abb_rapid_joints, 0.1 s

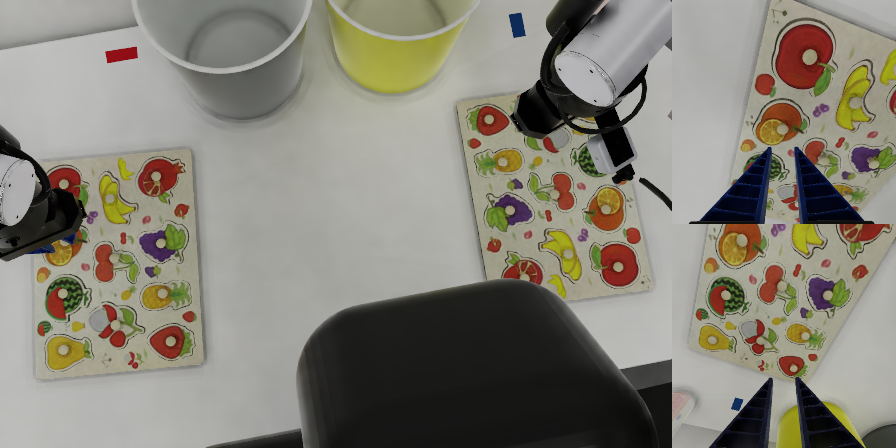R joints -45 -60 37 -95 -66 86 106, 396 -285 113, 0 0 -100, -35 94 0, 25. L joints -52 66 -62 -79 80 68 51, 376 342 46, 0 -1 -100, 22 -98 1, 25. Camera 104 31 1112, 21 -4 -98, -20 -98 0
T_ROB_R: MoveAbsJ [-45.1,-59.5,36.9,-95.0,-66.2,86.0,105.5], vmax, fine, tool0;
T_ROB_R: g_MoveTo 24.6;
T_ROB_L: MoveAbsJ [-52.0,65.5,-62.0,-79.0,80.5,67.8,51.0], vmax, fine, tool0;
T_ROB_L: g_MoveTo 24.9;

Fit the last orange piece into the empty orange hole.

T_ROB_R: g_MoveTo 25.1;
T_ROB_L: MoveAbsJ [-51.6,69.8,-61.5,-88.3,80.5,68.9,45.8], vmax, fine, tool0;
T_ROB_L: g_MoveTo 25.2;
